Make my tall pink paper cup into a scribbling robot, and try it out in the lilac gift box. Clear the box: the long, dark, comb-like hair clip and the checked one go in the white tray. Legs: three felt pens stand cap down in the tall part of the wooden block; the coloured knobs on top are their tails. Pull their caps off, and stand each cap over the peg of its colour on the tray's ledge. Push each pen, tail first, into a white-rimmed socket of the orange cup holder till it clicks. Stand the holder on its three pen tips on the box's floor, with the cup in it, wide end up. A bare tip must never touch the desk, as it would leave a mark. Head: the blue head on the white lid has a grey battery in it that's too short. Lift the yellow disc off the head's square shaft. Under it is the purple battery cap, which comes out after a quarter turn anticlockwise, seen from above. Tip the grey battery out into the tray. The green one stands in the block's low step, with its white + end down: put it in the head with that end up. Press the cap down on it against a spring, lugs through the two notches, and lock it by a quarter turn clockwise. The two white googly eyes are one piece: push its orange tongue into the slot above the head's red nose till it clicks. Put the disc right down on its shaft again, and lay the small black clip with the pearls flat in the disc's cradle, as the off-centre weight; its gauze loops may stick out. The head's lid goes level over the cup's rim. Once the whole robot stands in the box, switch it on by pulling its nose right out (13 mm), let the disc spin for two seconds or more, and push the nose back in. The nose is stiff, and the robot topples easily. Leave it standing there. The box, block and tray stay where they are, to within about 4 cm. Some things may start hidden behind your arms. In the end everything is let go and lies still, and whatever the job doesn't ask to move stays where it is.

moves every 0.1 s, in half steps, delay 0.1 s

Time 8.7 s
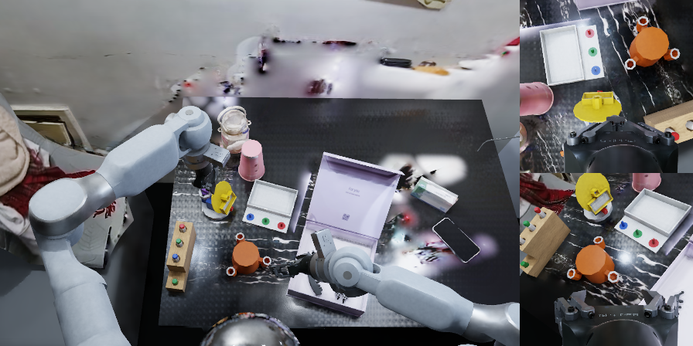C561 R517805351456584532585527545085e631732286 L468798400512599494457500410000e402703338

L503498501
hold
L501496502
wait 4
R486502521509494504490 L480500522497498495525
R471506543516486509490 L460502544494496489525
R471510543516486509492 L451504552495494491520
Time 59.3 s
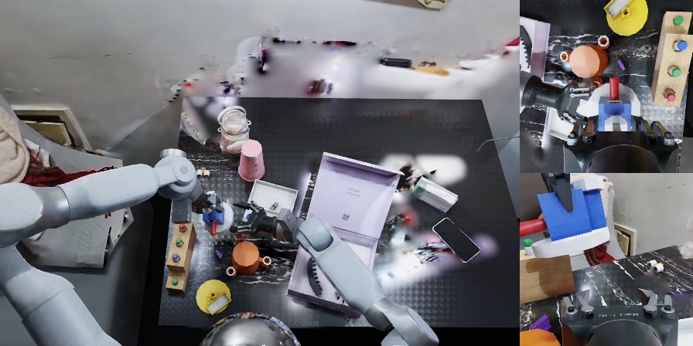C561 R476822395416538539542501591074e587778292 L471793381522596514403521509048e390673322

L523494458509536500490e478510485
L523496458512536500490e482510487
L525500454510538501490
L525502450508538502490
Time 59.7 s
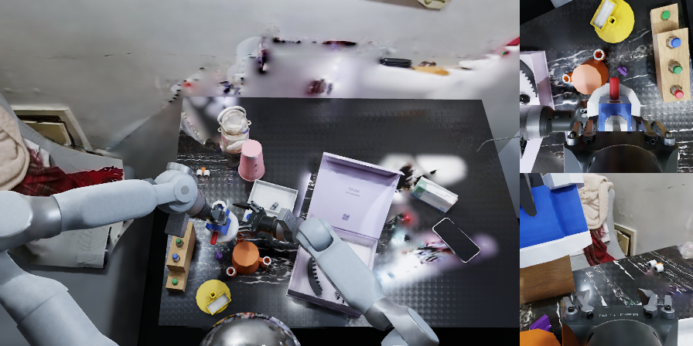C561 R476822395416538539542501591074e587778292 L475792372525596515409518537048e387674320

L523502458510536501490
L523504455508538502490
L524506453509538504490e514484504
L525508454509536504490e520478507
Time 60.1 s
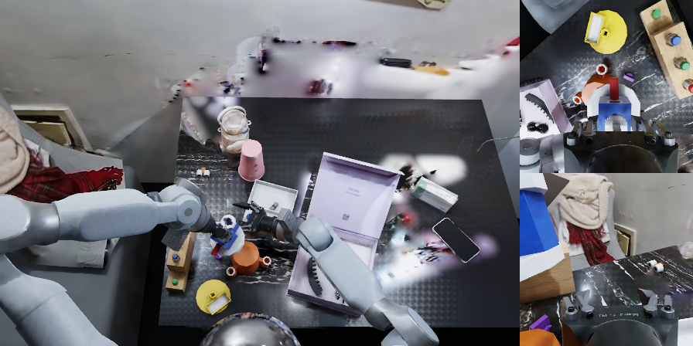C561 R476822395416538539542501591074e587778292 L479794363527595514422513561048e387674320

L523510455510538506490
L522512456508538507490
L524514453506536506490
L523516455507536505490e542472518
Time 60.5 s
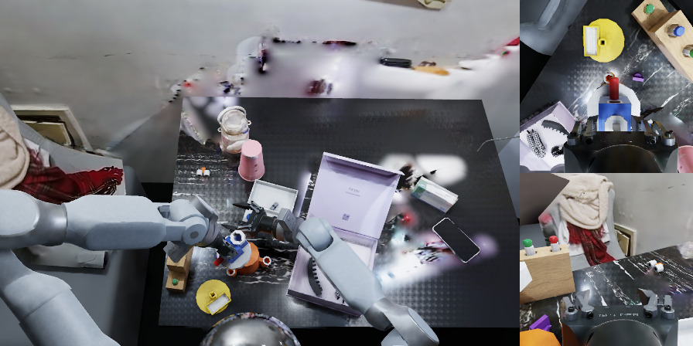C561 R476822395416538539542501591074e587778292 L484796354526596513440505580048e392670322

L524516457508538507490e552464520
L519516460507538510490
L521518463507538508490
L520522462507536508490
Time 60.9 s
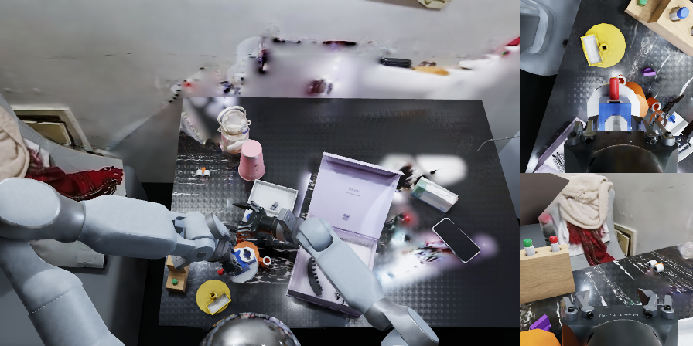C561 R476822395416538539542501591074e587778292 L488800346525596512465498594048e401666327

L520522462505536509490e567472523
L523522463504538507490e578468521
L517520473505538509490
L517522473505536509490
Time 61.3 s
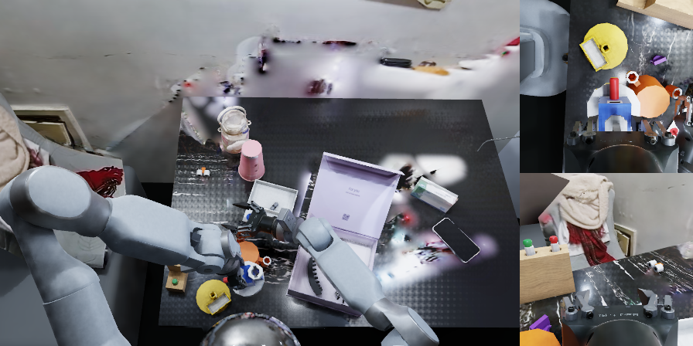C561 R476822395416538539542501591074e587778292 L493805338522597508492493599048e413663331

L518524474503536510490
L519526476503536510490e565498519
L518526483503536510490
L515526482500538509490
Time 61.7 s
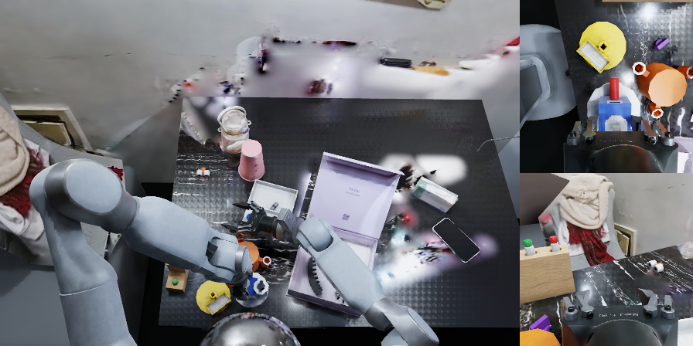C561 R476822395416538539542501591074e587778292 L495809333518598505516492598048e424663335

L516526487500536509490
L513526491500534509490e535524518
L510516497500520504490e506526515
L510512501500518504490
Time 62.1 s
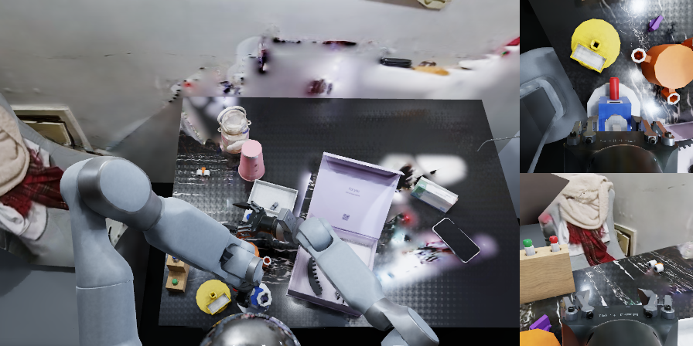C561 R476822395416538539542501591074e587778292 L498815329512599501541494591048e434665338

L510514501500522504490
L511516499500520504490e511524512
L504510503500512504490e491528512
L508508502499512503490
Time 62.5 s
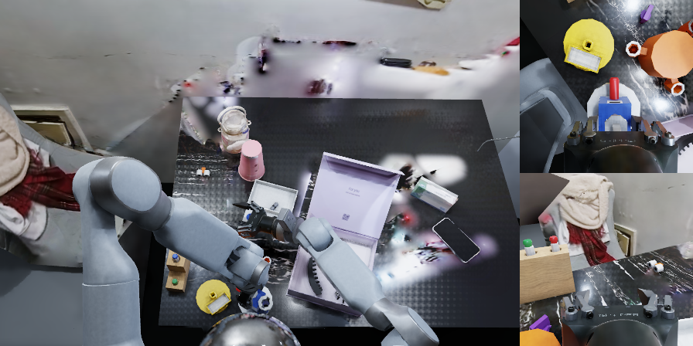C561 R476822395416538539542501591074e587778292 L499817328508600499553496585048e437668340

L507510505499516503490
L506514503497516504490e507520510
L505514504498516505490e500528512
L507508505499510503490
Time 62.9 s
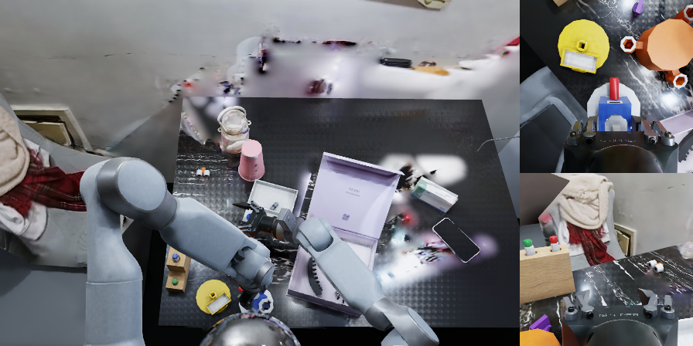C561 R476822395416538539542501591074e587778292 L499820327505600496562500578048e439671341

L506502506
L503500505e492506502
L502498504e490506503
L502498504
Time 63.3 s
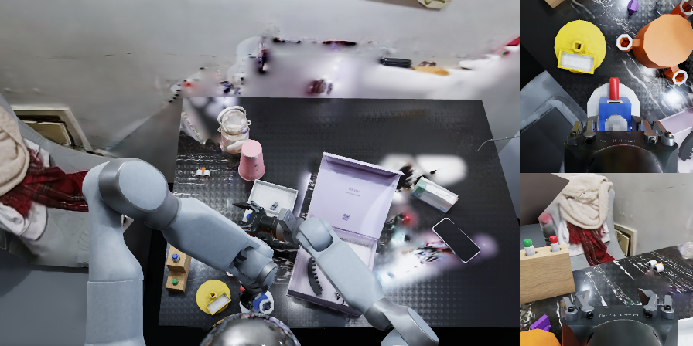C561 R476822395416538539542501591074e587778292 L500820328504600496565500576048e438673342

L503498505
L502500504
L502500504
L503500505
L503498505
L503498505
L503498505
L501500506
L501500506
L500500504
hold
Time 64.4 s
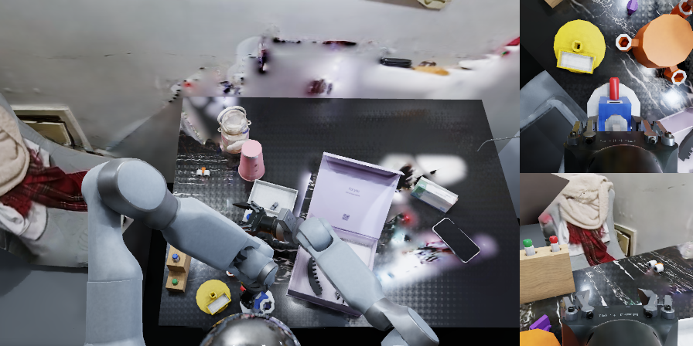C561 R476822395416538539542501591074e587778292 L500820328504600496565500576048e438675342

hold
L501512502503498501490
L501520502
L501522497501498502490
L498512501e490526507
L500510500e486526508
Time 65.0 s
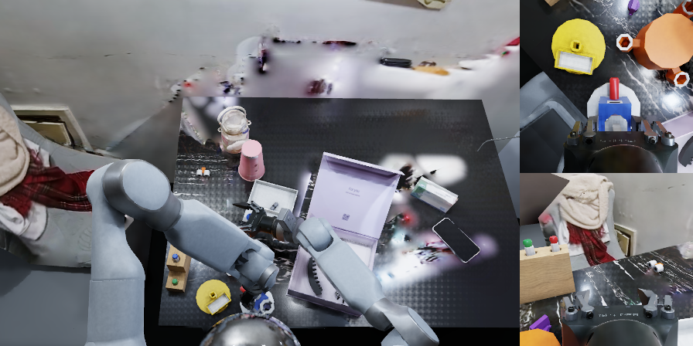C561 R476822395416538539542501591074e587778292 L500824328503600498564500577048e439678344

L502512499
L503516501
L502516504
L503516501
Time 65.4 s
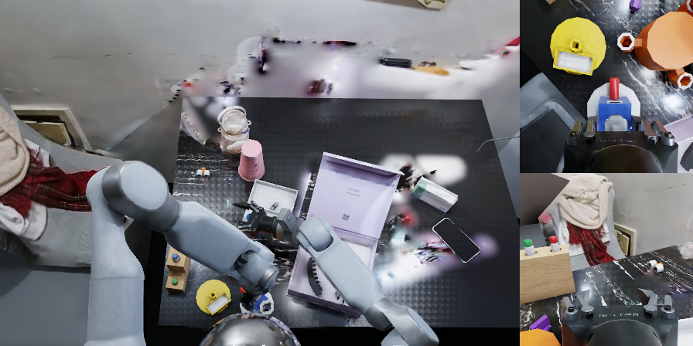C561 R476822395416538539542501591074e587778292 L500826328503600497564500577048e437681345

L502508499
Le492512502
Le492512502
hold
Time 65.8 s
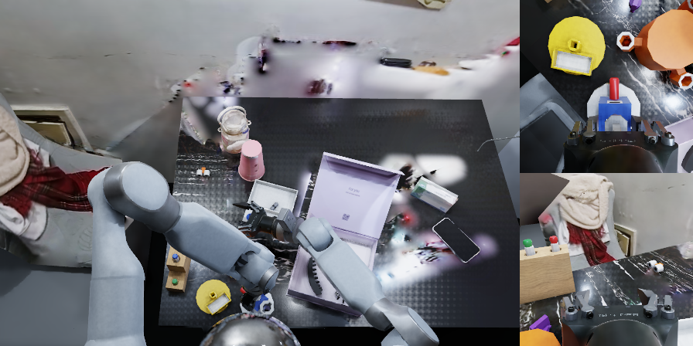C561 R476822395416538539542501591074e587778292 L500827328503600497564500577048e437683345

hold
hold
L502502499500500500528
L502502499500500500528
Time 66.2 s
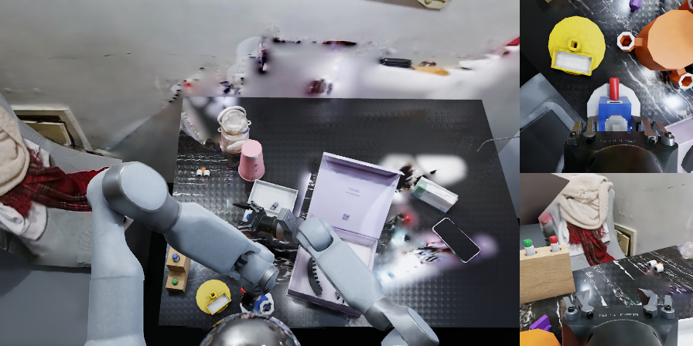C561 R476822395416538539542501591074e587778292 L500827328503600497564500577049e437683345

L500502500500500500524
L500502500502500499508
hold
hold
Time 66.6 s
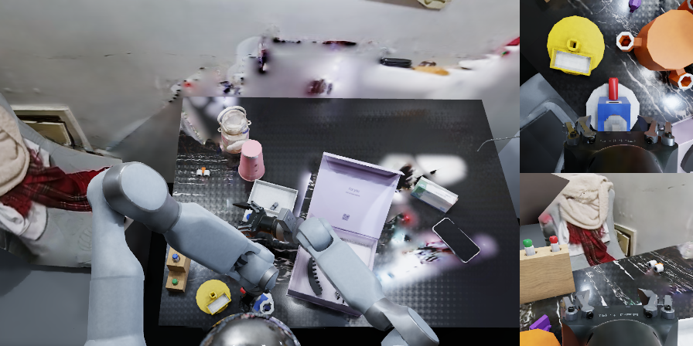C561 R476822395416538539542501591074e587778292 L500828329504600498563499577074e437683345

hold
hold
L498460501
L496420502
L501398506
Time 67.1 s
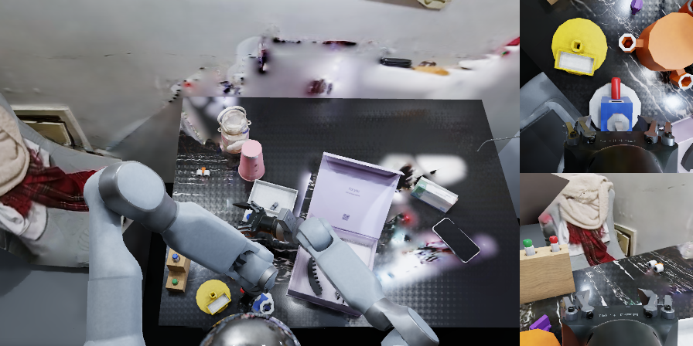C561 R476822395416538539542501591074e587778292 L499820329504600498563499577074e434678343

L498400501
L483424502499490498500
L471448505501478497500
L453474505500468496491e444470472
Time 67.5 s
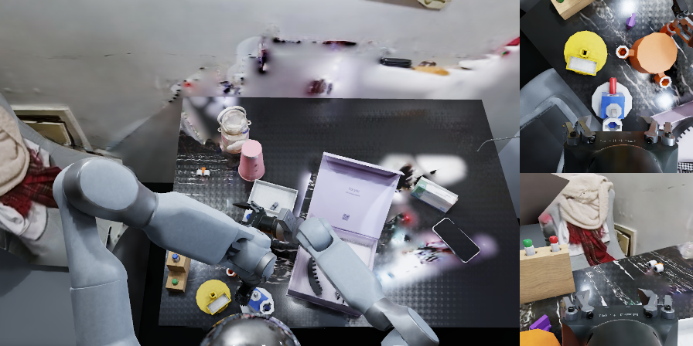C561 R476822395416538539542501591074e587778292 L497806330504600498559499581074e426667338

L450488504501466493491e447472470
L442498507500464496488
L443500504500462496492
L444500506500462496490e447486470
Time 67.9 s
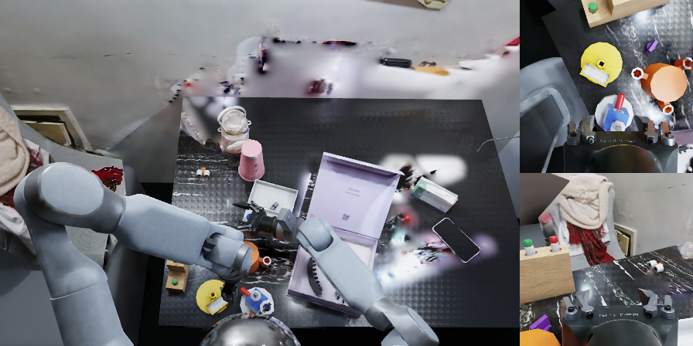C561 R476822395416538539542501591074e587778292 L487804331509600500536497593063e414663332

L445502503499462494493e460476465
L446504509502462495490
L444506506500462496492
L446508505499462494489e459490466
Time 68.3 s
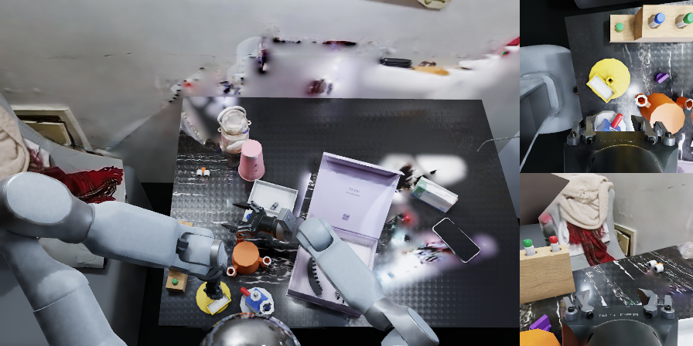C561 R476822395416538539542501591074e587778292 L476804333512599504508495600051e402662325

L445508507499462494492e470482466
L441510509500462496490
L445512507502462495493
L447514506502462495493e461502466
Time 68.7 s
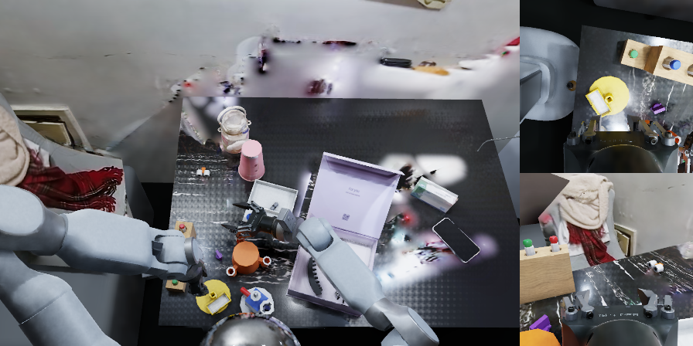C561 R476822395416538539542501591074e587778292 L463807335515599508477496597038e392663318

L448516505499462494500e469500469
L444518510499462494500
L444518510501460493500
L448518513502464495500
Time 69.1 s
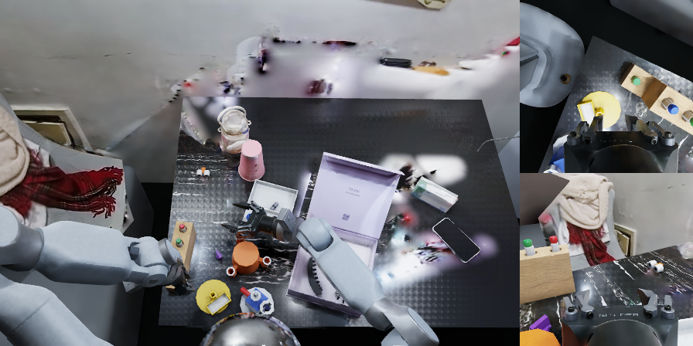C561 R476822395416538539542501591074e587778292 L454810336517598511454498589035e384665312

L457516510500470496500e472514474
L466514509501474497500e480510479
L480506509502486499500
L485506506501490497500
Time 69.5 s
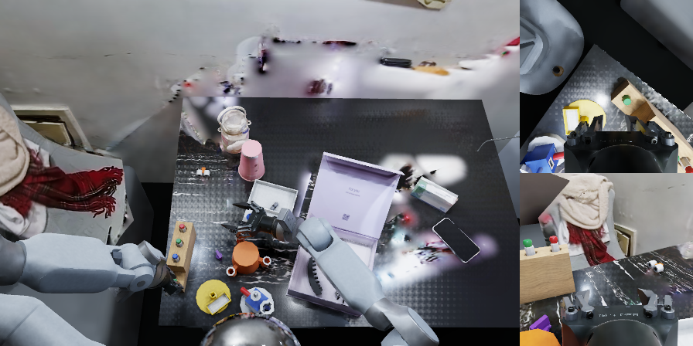C561 R476822395416538539542501591074e587778292 L445814337516597515437499578035e377669306

L484506509501488497500
L483508507502488499500
L486504508502490499500
L486506503499490498500
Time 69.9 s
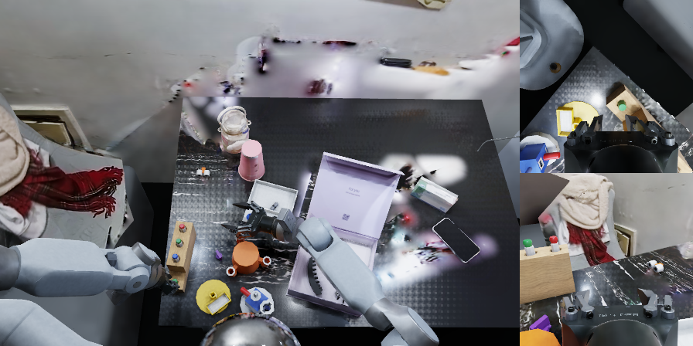C561 R476822395416538539542501591074e587778292 L443815338517597517432499573035e375671303

L485506506501490497500
L486504508501490497500
L490502507502492499500
L495500507
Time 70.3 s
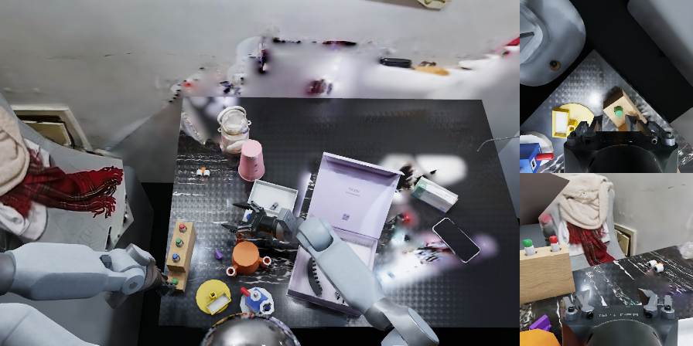C561 R476822395416538539542501591074e587778292 L440816339517597518427500568035e373672302

hold
hold
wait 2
L504514511
L504528520500502500500
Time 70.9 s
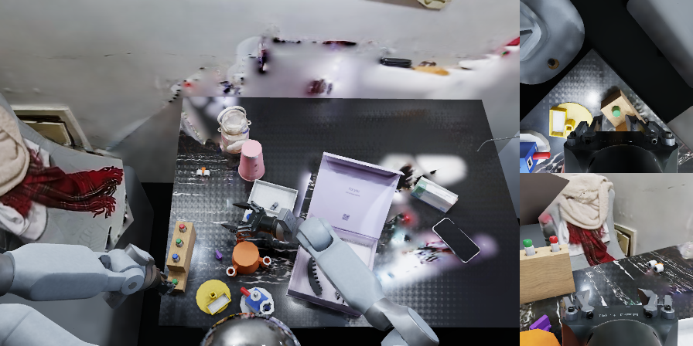C561 R476822395416538539542501591074e587778292 L440817339517597518427500568035e373672302

L502528520
L500524513
L504522507
L501520506
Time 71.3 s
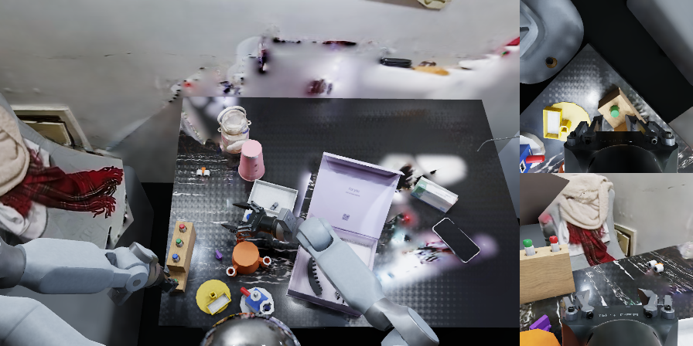C561 R476822395416538539542501591074e587778292 L441822342517597518427500568035e375676307

L501516506
L501516506
L503514505
L503514505
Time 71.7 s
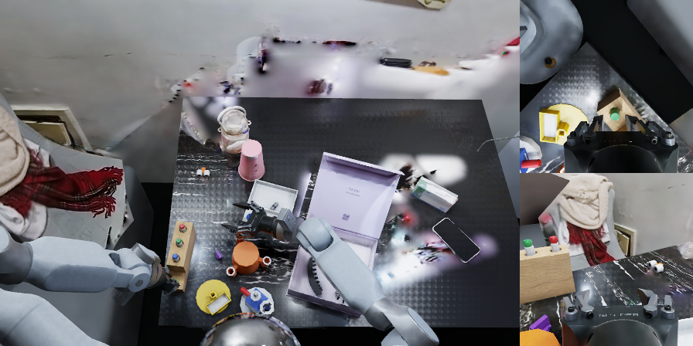C561 R476822395416538539542501591074e587778292 L442825342517597518427500568035e376678310

L500512504
L499508503500502500465
L499502503500502500465
L501500502500500500477
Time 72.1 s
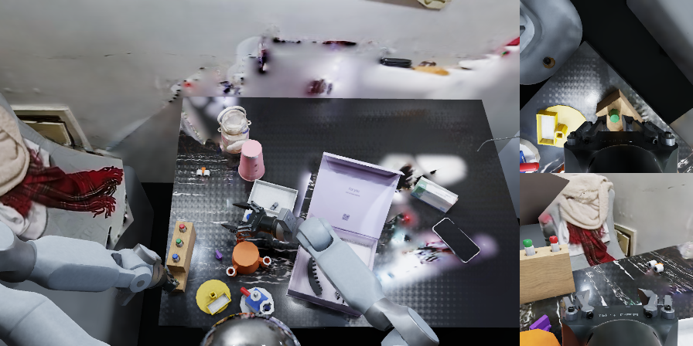C561 R476822395416538539542501591074e587778292 L442827343517597518427500569019e377679312

L501500502500500500487
L501500502500500500487
L501500502500500500487
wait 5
R519466485500496513491 L500476500
R538430470499490528491 L500452500
R559420470498490530485 L503440501
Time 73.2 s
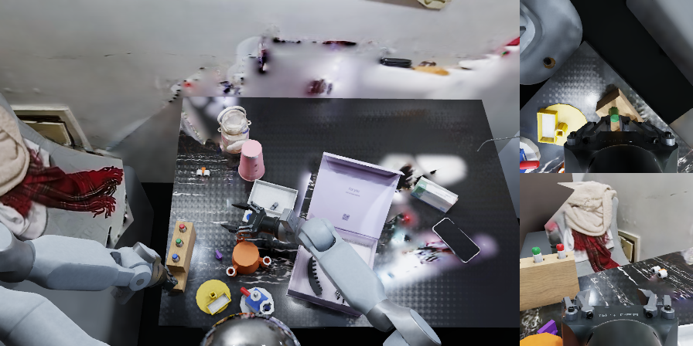C561 R477816393412531536539505592070e589777291 L441824343517597518427500569014e376677310

R559420470498490530490 L504440498
R555420468498488530485 L514422504495496491490
R553422469498488530489 L525406509491492484490
R554422470498490530484 L534400525492488477490
